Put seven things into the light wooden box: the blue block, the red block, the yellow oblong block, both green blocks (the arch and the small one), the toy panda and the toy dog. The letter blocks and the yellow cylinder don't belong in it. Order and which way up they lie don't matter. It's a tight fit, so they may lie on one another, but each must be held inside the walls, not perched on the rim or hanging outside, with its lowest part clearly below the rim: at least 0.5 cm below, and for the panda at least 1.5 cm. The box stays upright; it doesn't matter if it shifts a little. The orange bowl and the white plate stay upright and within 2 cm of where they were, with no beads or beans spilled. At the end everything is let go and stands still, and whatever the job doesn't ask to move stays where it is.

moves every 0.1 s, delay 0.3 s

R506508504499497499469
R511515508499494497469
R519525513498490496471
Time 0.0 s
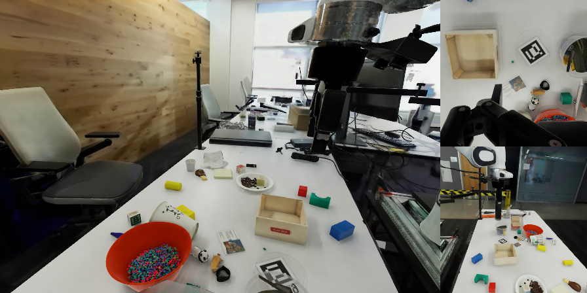C519 R545534344495600504471502404088e664434347

R523531517498488495481
R523532516497487496491
R522533516497486497500
R522534515497486497500
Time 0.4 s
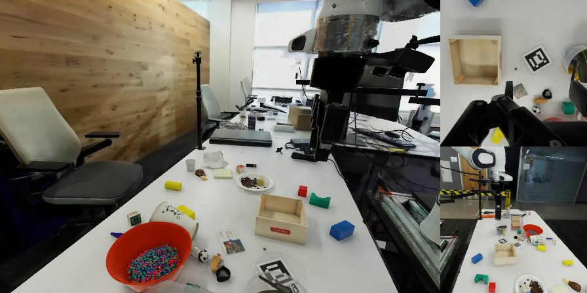C519 R550540347500600504478504403056e664434348

R522534514497486497500
R523535514497485496500
R523536515498485496500
R522536516498485496500
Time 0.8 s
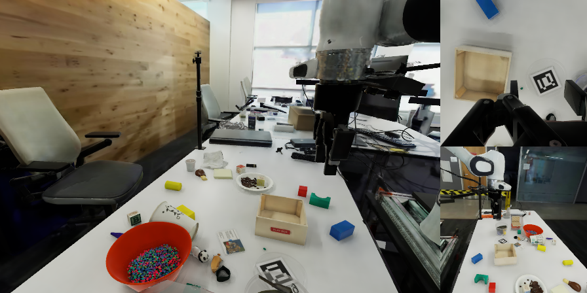C519 R559550353506600502491502400056e663434349

R521536517499485496500
R521537518500484496500
R520536518500485496500
R521537518500485496500
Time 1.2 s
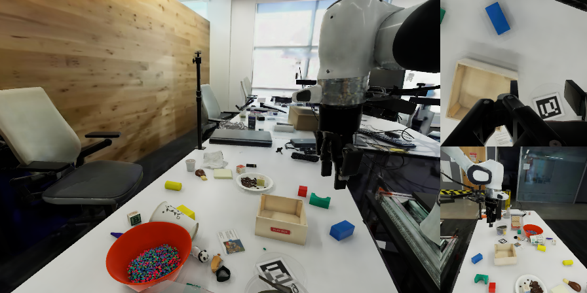C519 R567561357513599501505500400056e661433350

R521538519500485496500
R520538520500485496500
R519538519501485496500
R516535518501487497500
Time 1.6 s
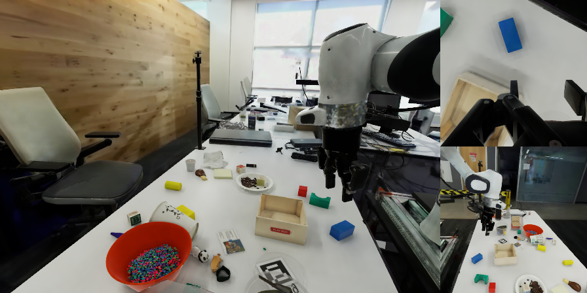C519 R575571362519598503519499402056e655432352

R513531516501488497500
R510526514500490498500
R506520512500493499500
R503517510500494500500
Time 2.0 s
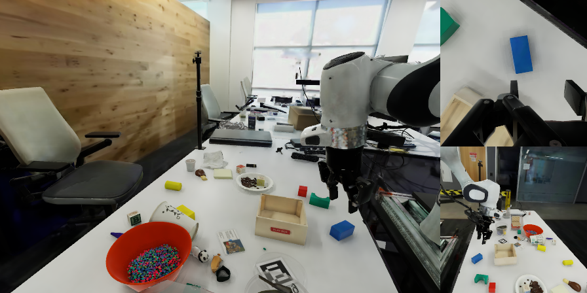C519 R582581366524597507532499405056e648432354

R501514509500495500500
R501513508500495501500
R500512507500495501500
R500511507500496501500
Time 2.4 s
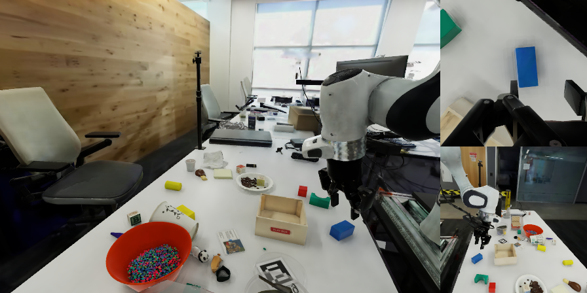C519 R585587368526596508537498407056e642432355

R500511507500496501500
R500511507500496501500
R499508506500497501500
R499506505
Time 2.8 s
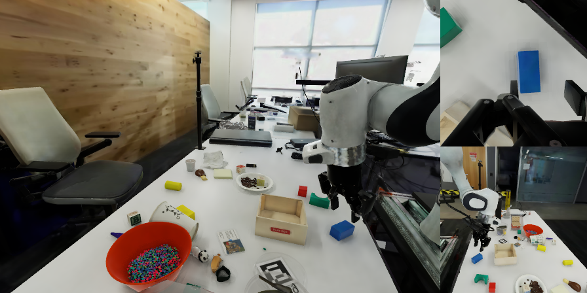C519 R586589369527596509540498409056e639433356

R497504504
R496502504
R496502504
R496501504
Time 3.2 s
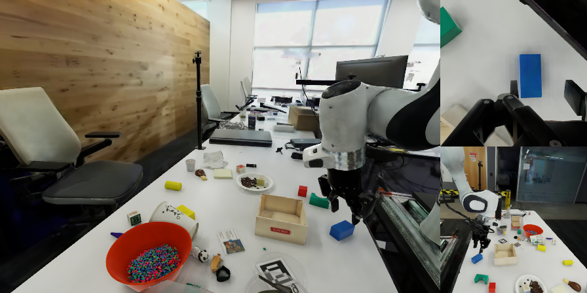C519 R587591370528596510542497409056e637433357

R497501504
R499501503
hold
hold
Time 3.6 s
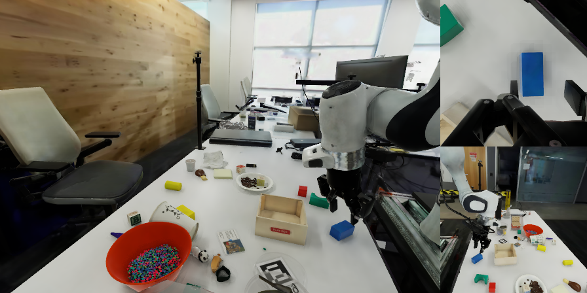C519 R586591370526596510543498410056e636433357

hold
hold
hold
R502506501
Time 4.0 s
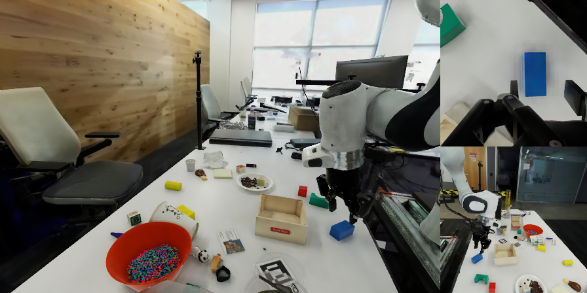C519 R586592371526596510543498410056e636433358

R504512501
R505518502
R506521501
R505521501
R504519500
R503517500
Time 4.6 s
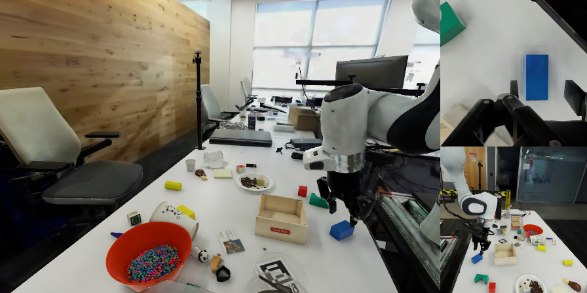C519 R587595372525596510545498411056e633434359

R502515500
R501513500
R500511501
R499508501
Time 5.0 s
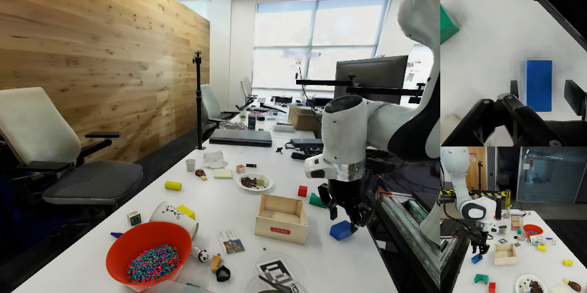C519 R589600372526596510545497411056e627435362

R498507501
R497504501
R496503501
R496501501
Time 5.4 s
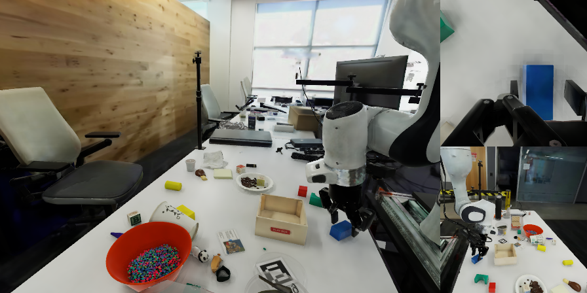C519 R590603372526596510545497411056e624437363

R495501501
R495501501501502500460
R495501501501502500460
R496501501501502500460
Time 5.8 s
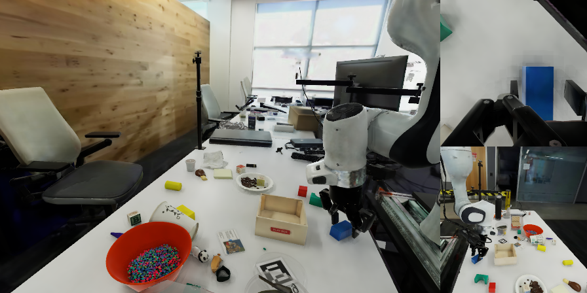C519 R590603372526596510545497411056e623437364

R498501500501501500460
R499500500501501500465
R500500500500500499470
R500500500500500499470
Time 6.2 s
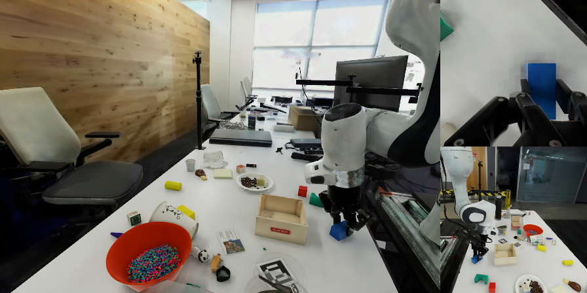C519 R589604372525596510543498410030e622437364

R501500500500500499470
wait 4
R501496499
R501491498
R500485497500501500490
R498480496500502500490
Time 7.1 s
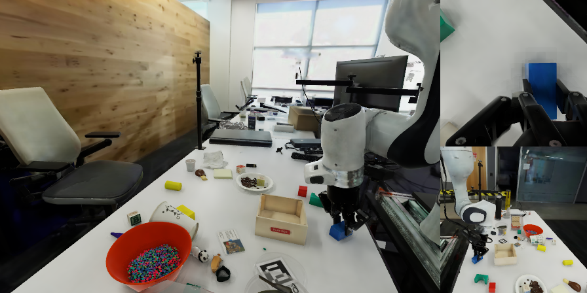C519 R589604372525596510543498410030e622437364

R494469498500506501490
R490459499501510501490
R482449501501515502490
R477443501501519502490
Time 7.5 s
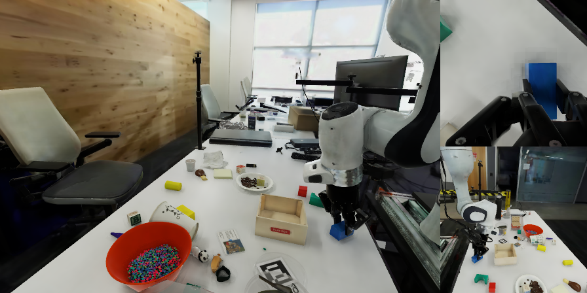C519 R588602371528596508538497408030e625436362

R469449503501520502490
R464457504501520502490
R469470503501516501490
R467481505500517500490
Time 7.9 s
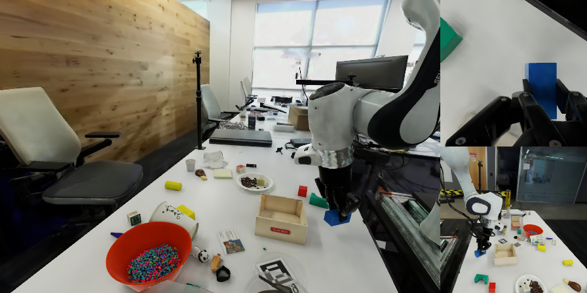C519 R581589373529596504521498402030e633434359

R464489507500519500490
R466494508500517500490
R466499508499517499490
R468502507499516499490
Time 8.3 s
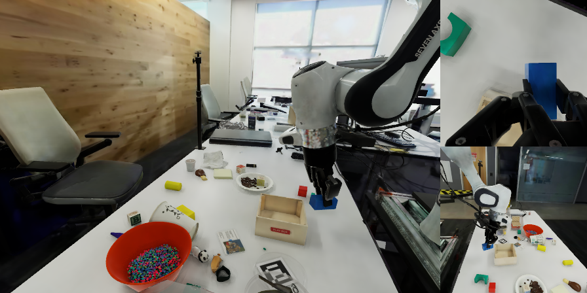C519 R570581375527596501504500400030e634434359

R470502506499514499490
R474502505499512499490
R481500503499509499490
R486501501499508499490
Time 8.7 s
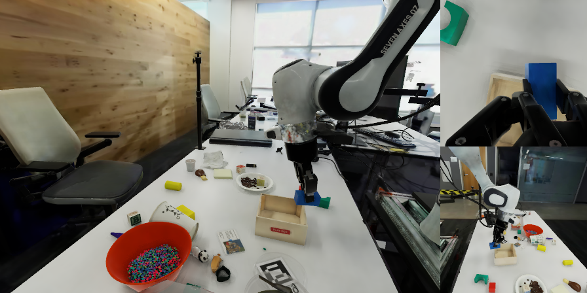C519 R561582378526596497489500401030e628435362

R489501500499508499490
R490501500499507499490
R491501500499507500490
R491501501499506500490
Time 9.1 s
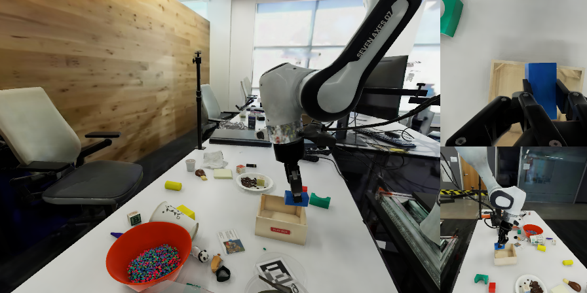C519 R555583379527596495481500402030e622437364

R492502501499506500490
R492501500500506500490
R494499500500504500490
R496498499500503500490
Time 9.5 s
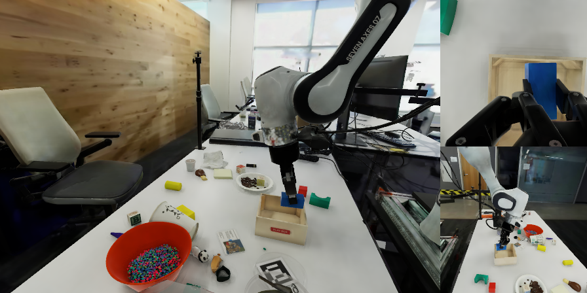C519 R553585380527596493476500403030e619439365

R497496499
R498495498
R499495498
R499495498
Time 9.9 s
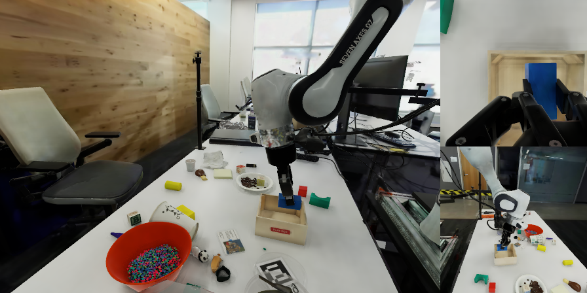C519 R552586380527596493474500404030e617439366

R500495498
R501495498
R501496498
R501496499
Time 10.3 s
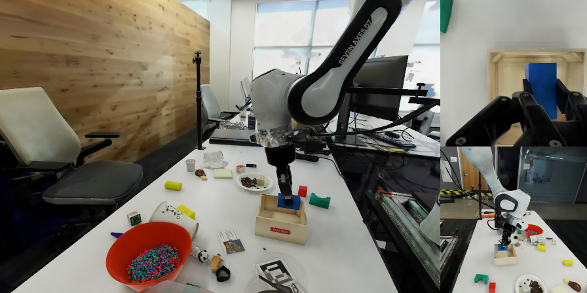C519 R551586380527596493473500404030e617439366

R501497499
R501497499
R501498499
hold
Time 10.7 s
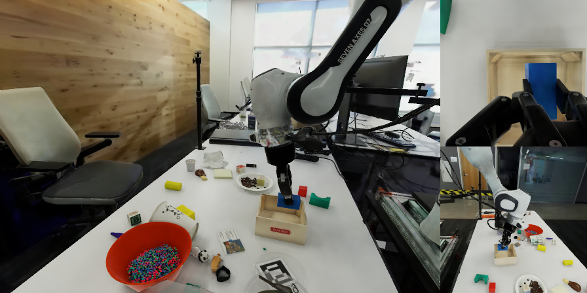C519 R551585380527596492472500404030e617439366

hold
R502501500
R502501500
R502501500
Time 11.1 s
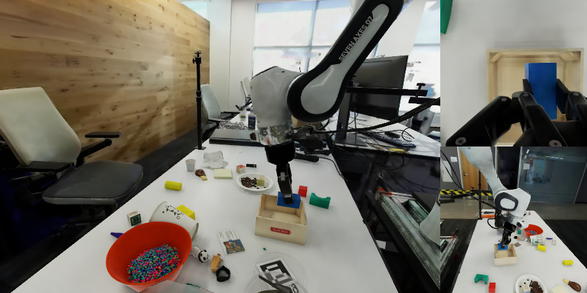C519 R551585379527596492472500404030e618439366

hold
hold
hold
hold
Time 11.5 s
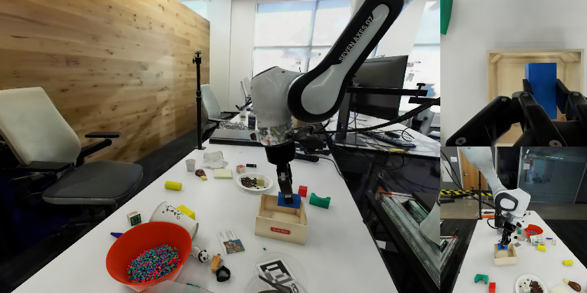C519 R552585379527596492472500404030e618439366

hold
R499508500
R499515500
R499523500
R497529500
R495533501
R494534502
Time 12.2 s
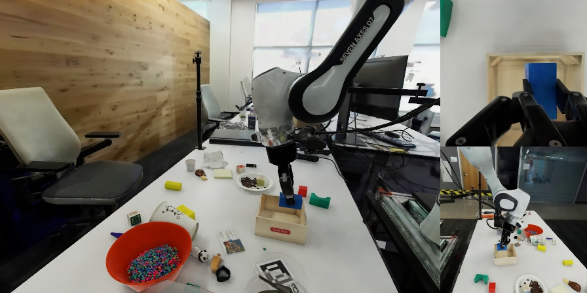C519 R553586379528596492472500404030e617439366

R494528502
R493525503
R492523503
R492520503
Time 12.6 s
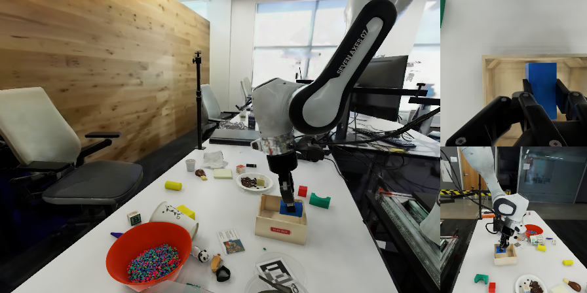C519 R554593379528596491472499404030e613441367

R492520503
R492519503
R491519504
R491519504
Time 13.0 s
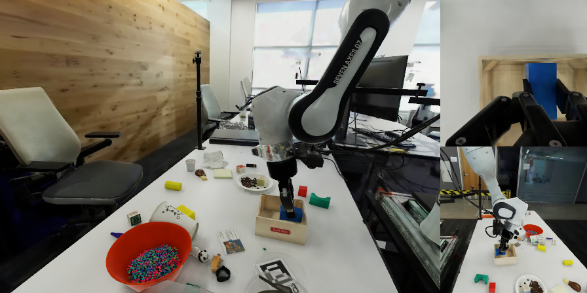C519 R554596378528596491472499404030e610443368

R491519504
R491516504
R491513504
R490511504
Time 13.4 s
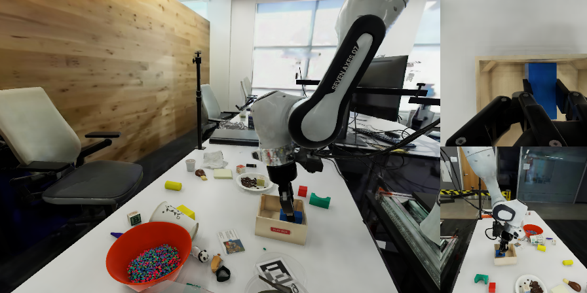C519 R554599378528596491472499404030e609444369

R490510504
R490510504
R491510504
R493509504501499501514
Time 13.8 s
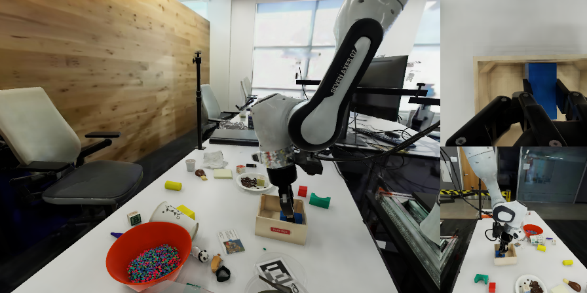C519 R554600378528596491471499404030e608445369

R495507503500499501514
R497504502500499500514
R499501502500500500508
hold
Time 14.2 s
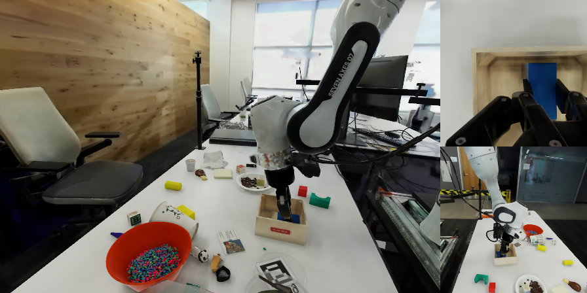C519 R552602379527596492472500404035e606446370

R501498501
R501498500
R502498500
R502498500
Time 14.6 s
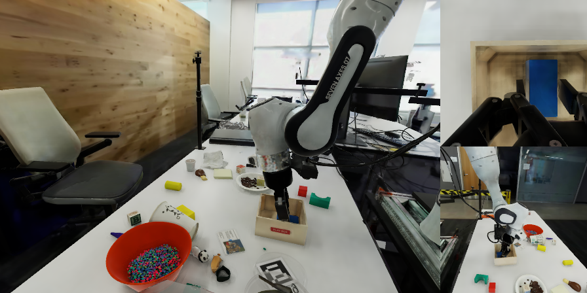C519 R551603380527596492472500404044e605447370

R502498500
R502498500
R502498500
R501498500
R501498499
R501498499
R501498499
R501498499
R502498499
R502499498
R502499498
R502499498
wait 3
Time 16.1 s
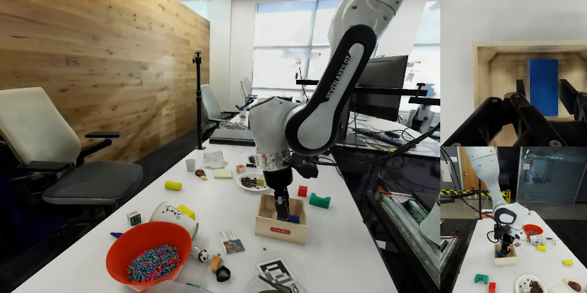C519 R551602379527596492472500404044e605446370

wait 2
R501496500
R502491499
R503485499
R503481499
R503474499
R502469499
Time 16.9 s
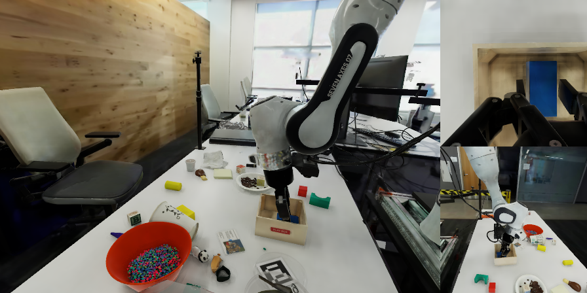C519 R552601379526596492472500404044e607445369

R508461509500501502500
R514454518501502505500
R522462529501502506513
R528472535501502507513
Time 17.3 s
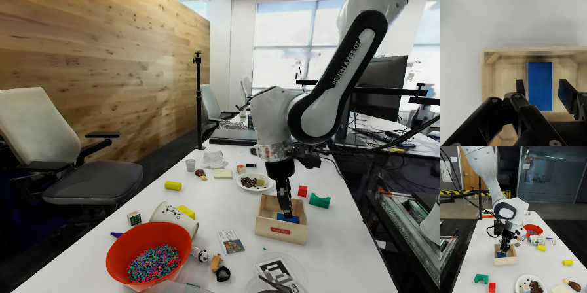C519 R552593380526596493472501404044e613442368

R531482538500502507511
R522491527500501505500
R518496528500500506500
R516499530501500508500
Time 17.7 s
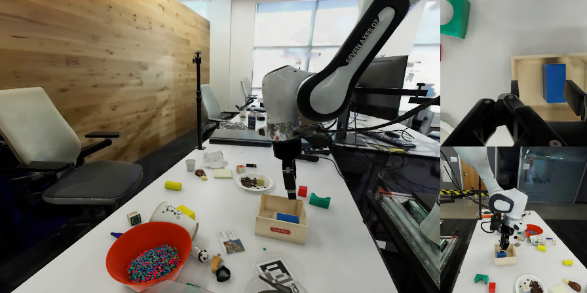C519 R559583390521597494468501405057e624437366

R518499537502500509500
R513500529501500507500
R514499531502499507500
R514499534502499507500
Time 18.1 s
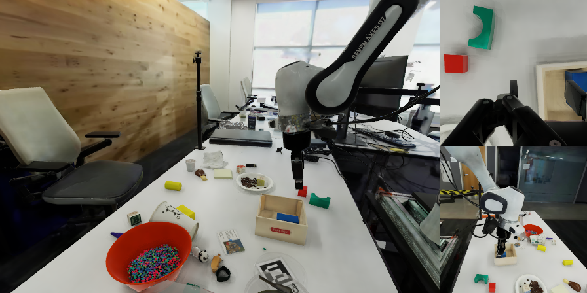C519 R565582399517598494465500406057e631435366

R518500540503500508500
R514500532503499507500
R514505532503499507500
R512508529503499506500
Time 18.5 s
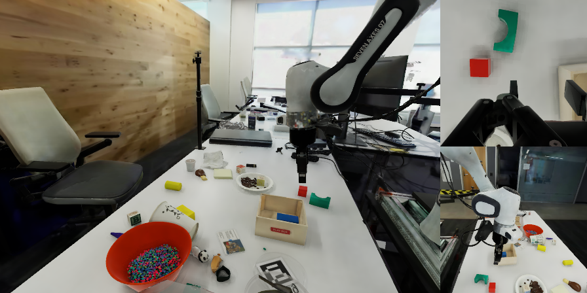C519 R571582408512599495463499407057e634434366

R512510529503499506500
R511510528503499506500
R507510524502499505500
R503513518502499504500
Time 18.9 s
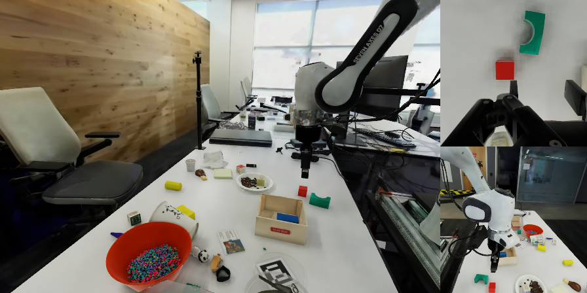C519 R576583416507600496461499408057e636434367

R500515514502499504500
R498517511501499503500
R498517511501499503500
R497516511501499503500
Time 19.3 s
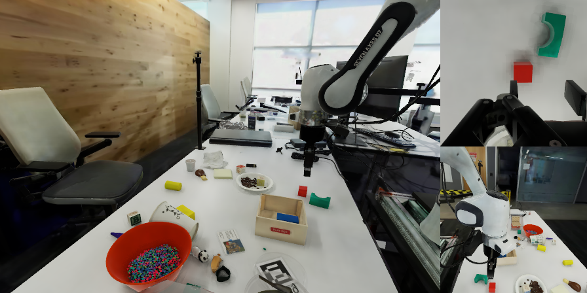C519 R579584420504600498461500408057e636434369

R498516512501499503500
R498516512501499503500
R498514511501499503500
R498511510
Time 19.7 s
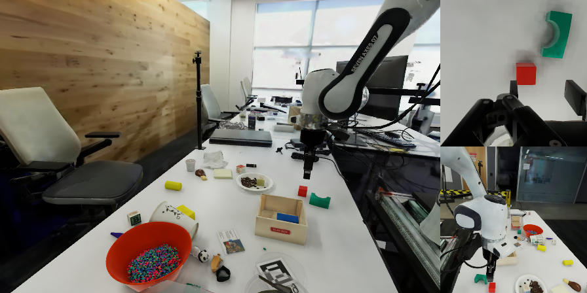C519 R580587421502600498460499408057e634435371

R498508509
R497506509
R497506509
R497506509
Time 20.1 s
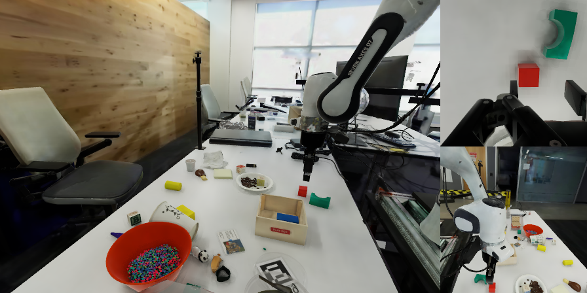C519 R580589421502600498460499408057e632435372

R498506507
R498504505
R497502503
R496500501
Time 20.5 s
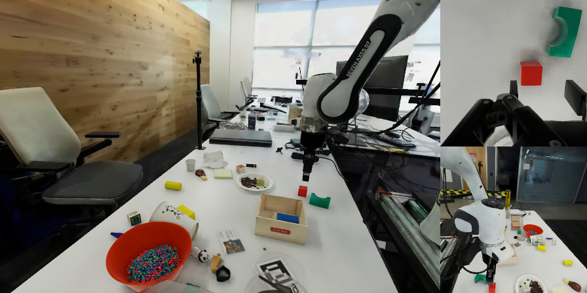C519 R580590423500600499461499408057e631436373

R496499501
R497499500
R498499499
hold
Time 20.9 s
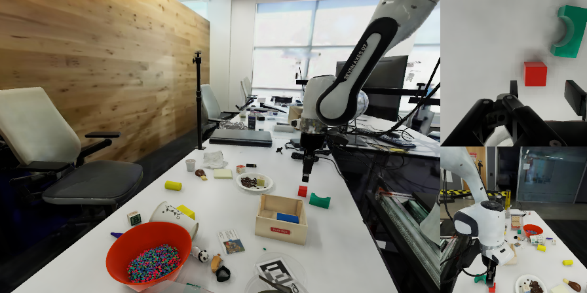C519 R580591424500600499461499408057e630436373

hold
hold
hold
R501507499
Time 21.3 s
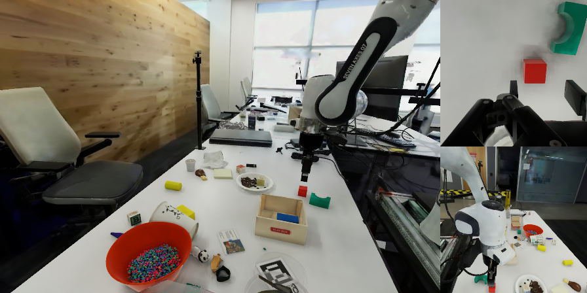C519 R579591424500600499462499408057e630436374

R500514499
R500519499
R499523500
R498523500
R497522500
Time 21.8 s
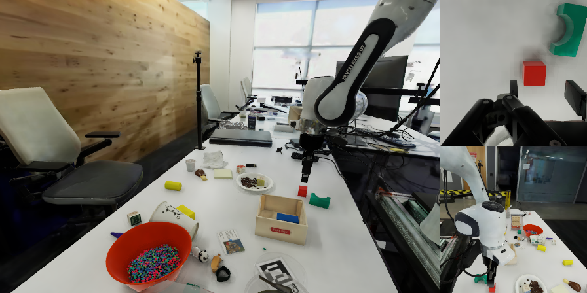C519 R580593423500600499461499408057e628437375

R496519501
R496517501
R496514501
R497512501
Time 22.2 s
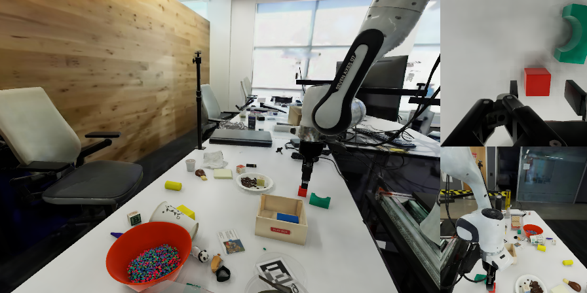C519 R580599423501600499461499408057e623439378

R498509502
R498507502
R498504502
R498502502
